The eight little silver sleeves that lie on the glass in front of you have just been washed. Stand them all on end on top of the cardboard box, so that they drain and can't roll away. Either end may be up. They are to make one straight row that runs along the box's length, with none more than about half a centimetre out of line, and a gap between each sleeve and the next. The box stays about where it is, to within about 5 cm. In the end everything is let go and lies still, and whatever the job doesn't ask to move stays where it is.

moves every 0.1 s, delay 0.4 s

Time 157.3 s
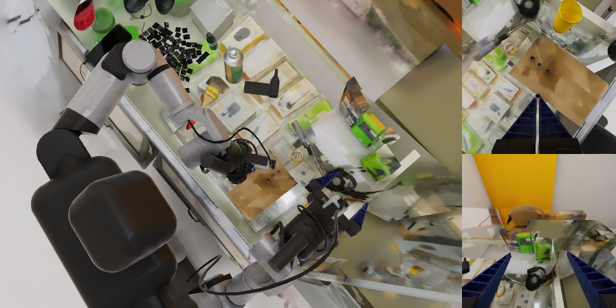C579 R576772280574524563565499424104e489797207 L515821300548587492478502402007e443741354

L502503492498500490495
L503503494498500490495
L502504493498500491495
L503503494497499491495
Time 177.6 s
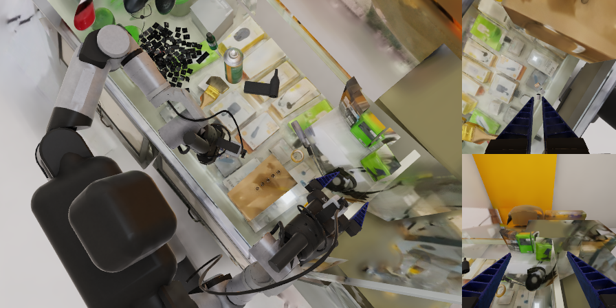C579 R576772280574524563565499424104e489797207 L491831316534594492462506408017e426740364

L498504503503501509500e515505492
L499504502503501510500
L501502502502501506500
L500503503503501507500
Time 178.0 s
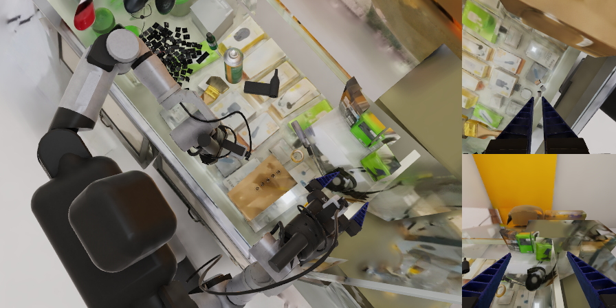C579 R576772280574524563565499424104e489797207 L490833317522598496459505409017e433740360

L498505503504502511500
L500504502504502510500
L500504503504501511500
L499504502505502514500
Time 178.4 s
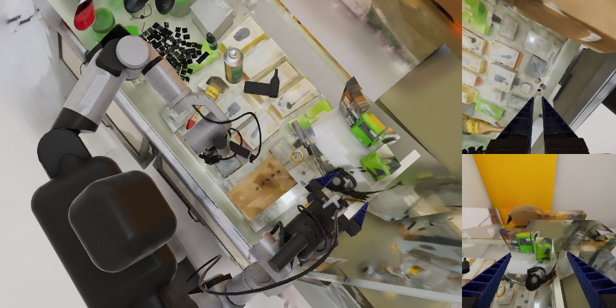C579 R576772280574524563565499424104e489797207 L489835317510600499457504410017e439741356

L500504503504501511500
L501504503503500508500
L500502503502500505500
hold
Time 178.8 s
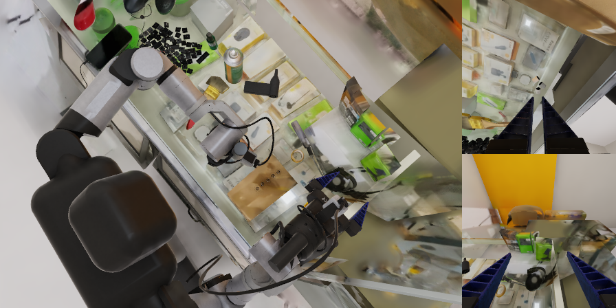C579 R576772280574524563565499424104e489797207 L488836318493600505453501412017e447743350

L499500502
hold
hold
hold
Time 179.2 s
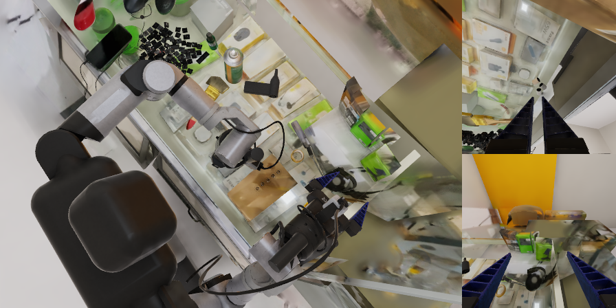C579 R576772280574524563565499424104e489797207 L488838318483598509452500412017e453744344

hold
L499502500500499500500
L499504499500498500500
L499505498500497500500
L499506498
L500504499
L500504500
L500505500
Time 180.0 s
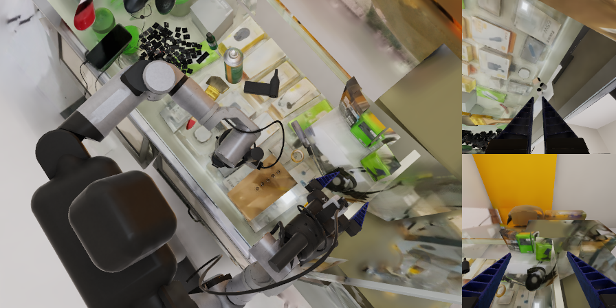C579 R576772280574524563565499424104e489797207 L488838318483598509454500411017e453745344

L499506499
L500504499
L500504499
L500505500
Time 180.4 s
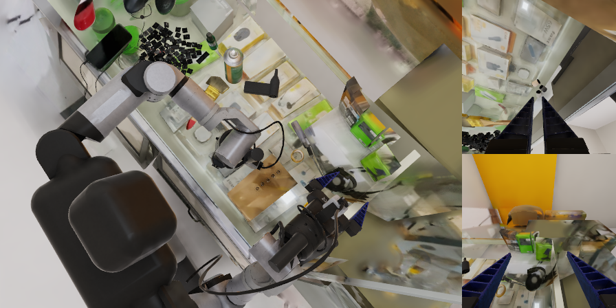C579 R576772280574524563565499424104e489797207 L488840318483598509455500411017e453745343

L500504500
L500503500
L500503499
L500503499500499500484
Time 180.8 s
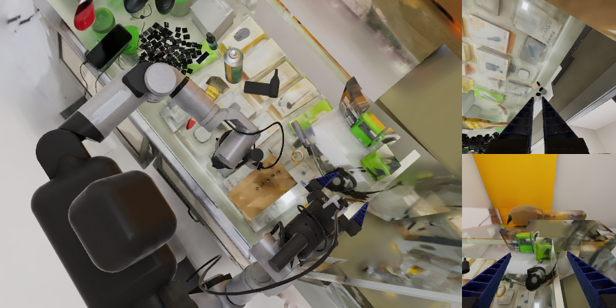C579 R576772280574524563565499424104e489797207 L488841318483598509455500411017e453746343

L500502499500499500484
L500501500500500500494
L500501500500500500494
L500501500500500500494
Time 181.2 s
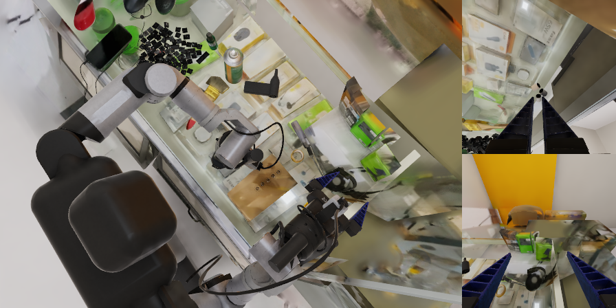C579 R576772280574524563565499424104e489797207 L488842318483598509455500411017e453747343

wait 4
L500495499499499497494
L501488498498499494494
L505478493496499490494
L509471488495499486494
L513471482495499484494
L515474476495499483494
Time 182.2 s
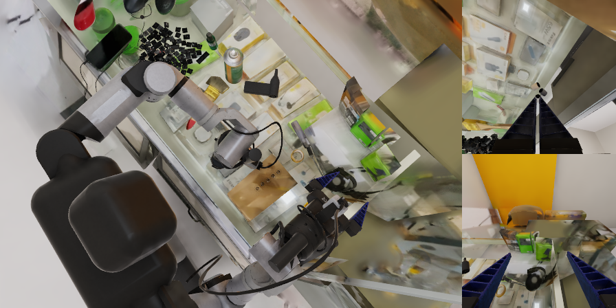C579 R576772280574524563565499424104e489797207 L488841318485599508456501410007e452746345

L512482480496500488494
L508488486497500492494
L508491489498499493494e495504503
L507492489498500494494e496505503
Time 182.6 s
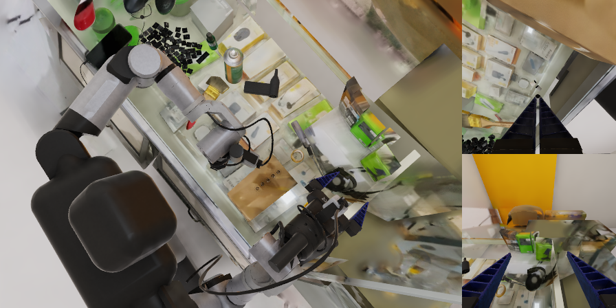C579 R576772280574524563565499424104e489797207 L492831312505600501459503409007e446740352

L506493488497499494494
L505495493498499496494
L504496493499500496494
L507495491499499494494
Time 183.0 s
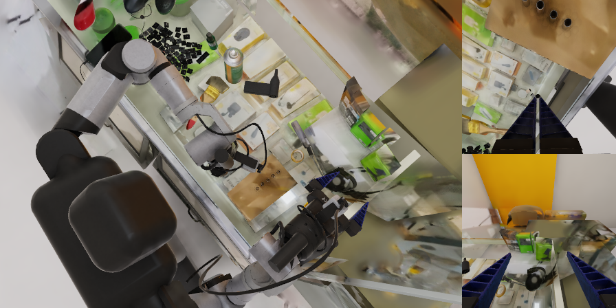C579 R576772280574524563565499424104e489797207 L496826306518598497460504408007e443739354

L508494488498500494494
L508494488497500494494
L508494487497499493494
L504496493499499496494
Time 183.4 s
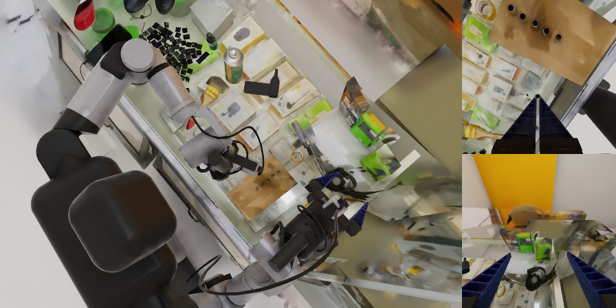C579 R576772280574524563565499424104e489797207 L498824303525597495462505408007e443740354

L504497492498500496494
L508497490498499493494
L508497488497499492494
L506497487497500492494
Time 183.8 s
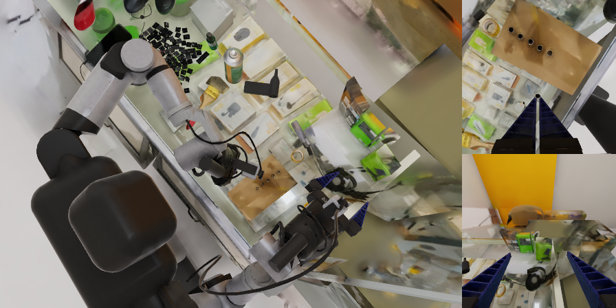C579 R576772280574524563565499424104e489797207 L501822299533594492464505407007e442741354

L506498488497499491494
L507499488496499490494
L506500488496499491494e492520501
L505501489496499490494e490523501
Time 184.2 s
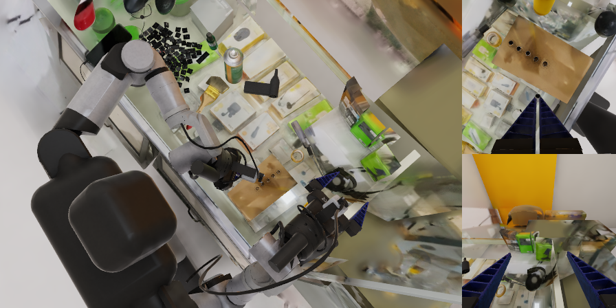C579 R576772280574524563565499424104e489797207 L504821294543590489465505406007e442743354

L506501490496499489494
L503502491496499491494
L503502492496498491494
L503502493496499490494
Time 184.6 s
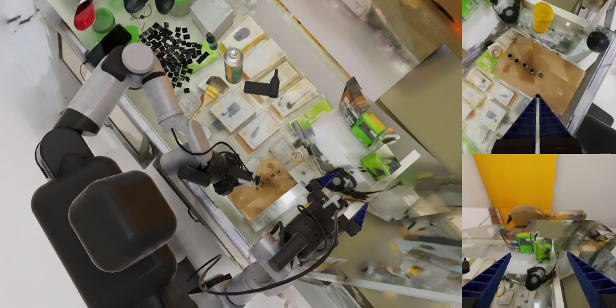C579 R576772280574524563565499424104e489797207 L508820290556581486468506405007e439749355

L502503493496499491494
L500503497498499496494
L500503496498499495494
L503501496497499491494
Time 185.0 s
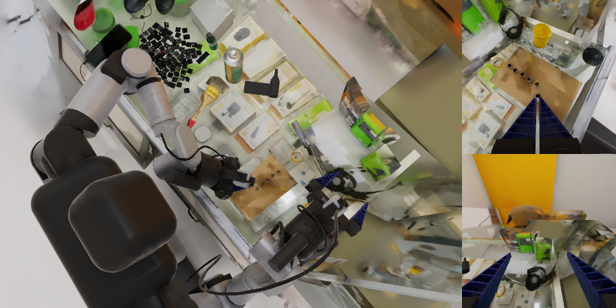C579 R576772280574524563565499424104e489797207 L511820287569570483471505404007e435757355

L500505495496499492494
L501504498498499495494
L500504499498499494494
L502502498497498491494e479522494
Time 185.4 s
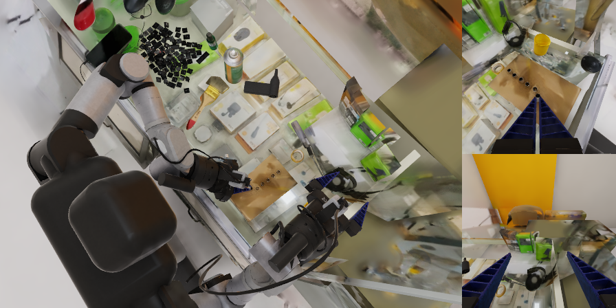C579 R576772280574524563565499424104e489797207 L512820285577561481473505404007e430764355

L500506498496498491494
L501503499497499494494
L501505501497498494494
L503502500496498489494
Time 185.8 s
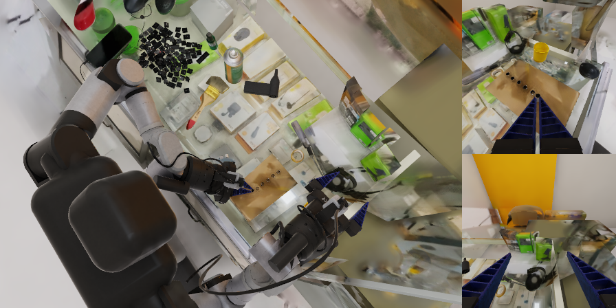C579 R576772280574524563565499424104e489797207 L513821284584551480474504403007e424771354

L500506500497498491494
L500506501497498493494
L501504500496498491494
L501506502498499494494
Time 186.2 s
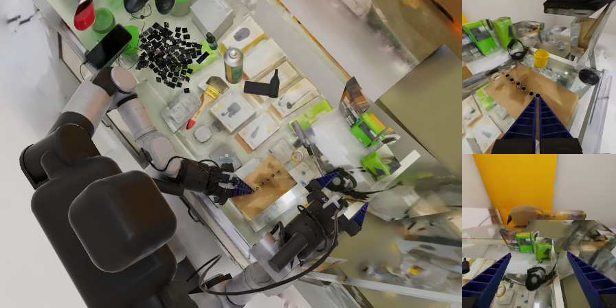C579 R576772280574524563565499424104e489797207 L514822283590539479477502403007e416778351

L500507502499499498494
L501501502500499498514
hold
L501500501500500500512
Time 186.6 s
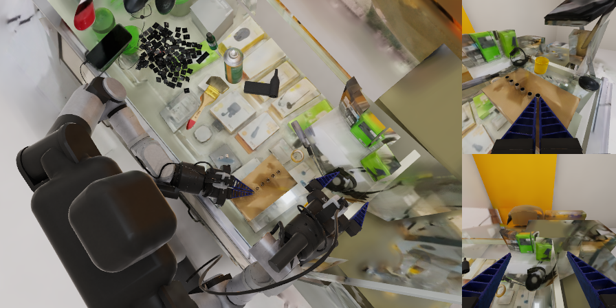C579 R576772280574524563565499424104e489797207 L514823282594526479478500402007e408785346

L501499501
L501498501
L501498501
hold
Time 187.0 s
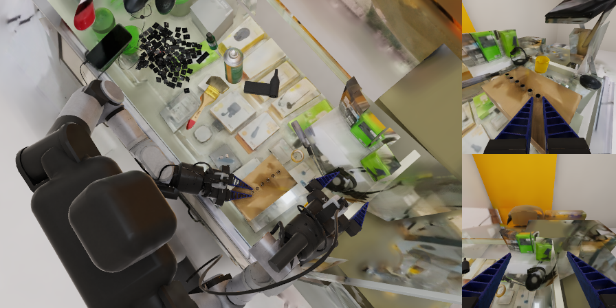C579 R576772280574524563565499424104e489797207 L514825283595524480479500402020e406787345

hold
hold
hold
L498496501500500501500
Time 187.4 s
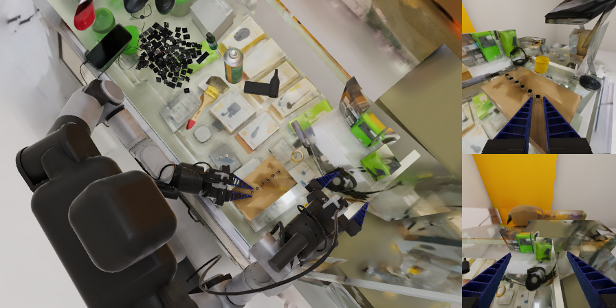C579 R576772280574524563565499424104e489797207 L514825283595524480479500402022e406786345

L496493501500500502500
L492488502499501507500
L488486503499502511500
L490486505500502508500
L491493507500501507500
L491497509501501508500
L491496509501501507500
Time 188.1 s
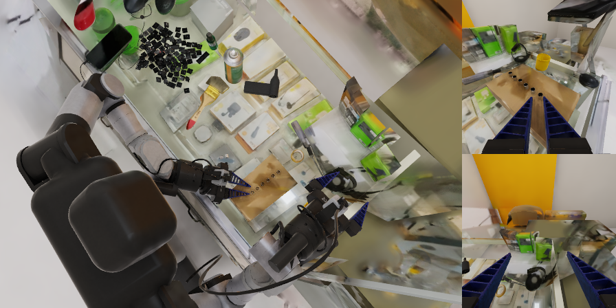C579 R576772280574524563565499424104e489797207 L512822285592532480479498402022e407782349

L493496507500501505500
L493500508500501506494
L493501510500501507494
L493501511501500507500e499486508
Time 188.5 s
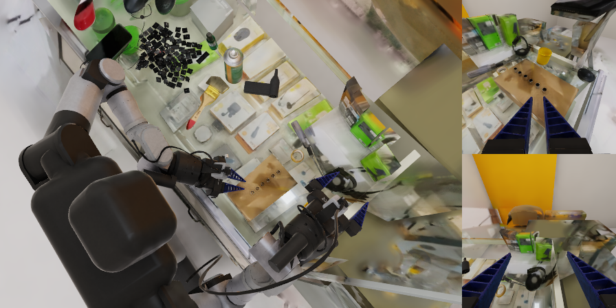C579 R576772280574524563565499424104e489797207 L508819288588543479478496402022e410773356

L492501510501500507500e499487507
L494500509500500505500
L495501510501500505500
L494504510501500507500
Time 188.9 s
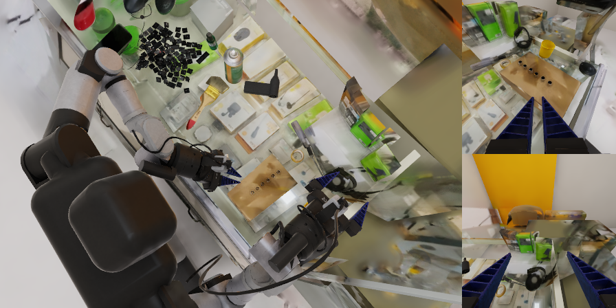C579 R576772280574524563565499424104e489797207 L505819292583551478478494403017e411766360

L493504511501500508500
L493504511500500507500
L495503509500500505500
L495505510501499507500
